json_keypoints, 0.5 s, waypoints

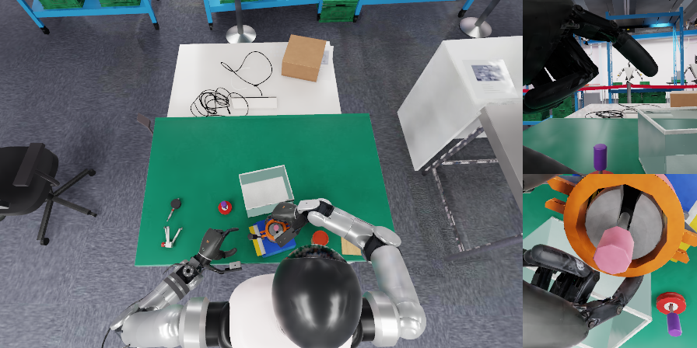R 317 -1 156, -36 23 -90, 58 82 -2, 82, tips 36 106 138, 48 172 148, 30 99 79, 7 105 80, -18 110 73. L 271 170 192, 46 -56 -68, -77 12 -62, 77, tips 91 -98 124, 94 -157 139, 48 -91 76, 27 -99 79, 11 -103 74. Camera 51 53 1287, 42 0 -91, -4 -100 -2
{"right": {"points": [359.8, -28.7, 264.5, 287.3, -42.8, 157.0, 346.4, 40.8, 154.9], "thumb": [35.6, 106.0, 138.1], "index": [47.9, 172.3, 148.4], "middle": [29.9, 99.1, 79.4], "ring": [6.7, 105.3, 80.1], "little": [-18.3, 110.3, 73.1]}, "left": {"points": [215.5, 238.0, 274.2, 234.0, 176.1, 162.1, 308.7, 164.7, 222.4], "thumb": [91.5, -98.1, 124.5], "index": [94.2, -156.6, 139.3], "middle": [47.6, -91.2, 75.6], "ring": [27.3, -98.9, 79.3], "little": [11.0, -103.4, 74.3]}}

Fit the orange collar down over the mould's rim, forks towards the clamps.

{"right": {"points": [360.0, -28.9, 262.5, 300.1, -24.8, 154.6, 333.5, 22.5, 153.4], "thumb": [35.6, 105.8, 138.2], "index": [47.9, 172.2, 148.4]}, "left": {"points": [215.8, 238.0, 274.4, 232.0, 176.4, 160.6, 311.0, 164.4, 224.2], "thumb": [91.3, -98.9, 124.1], "index": [94.2, -156.3, 139.3]}}
